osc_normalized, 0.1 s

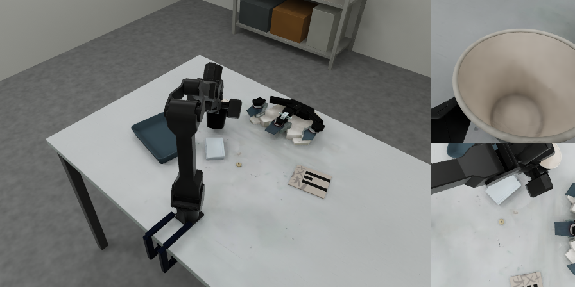R 347 204 80, 54 30 -79, 48 -88 0, 75. Camera -400 -459 878, 54 48 -69, 67 -74 0

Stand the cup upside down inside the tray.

[-0.006, -0.035, 0.002, -0.020, 0.046, -0.027, -0.65]
